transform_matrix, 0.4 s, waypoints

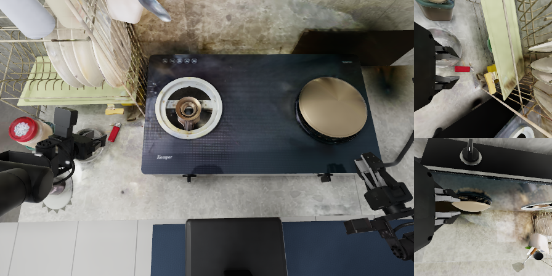R 309 -267 233, 95 19 -23, 23 5 97, 27. L 431 524 96, 54 -18 -83, -30 -95 1, 42. Camera 210 158 826, 28 -1 -96, -2 -100 0
right matrix: -0.193 0.226 0.955 0.309 0.981 0.049 0.187 -0.267 -0.005 0.973 -0.231 0.233; gripper: 0.027
left matrix: 0.787 -0.302 0.537 0.431 -0.246 -0.953 -0.175 0.524 0.565 0.006 -0.825 0.096; gripper: 0.042

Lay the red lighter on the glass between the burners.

right matrix: -0.193 0.228 0.954 0.309 0.981 0.049 0.186 -0.267 -0.005 0.972 -0.233 0.233; gripper: 0.026
left matrix: 0.770 -0.318 0.553 0.484 -0.256 -0.948 -0.188 0.508 0.584 0.003 -0.812 0.017
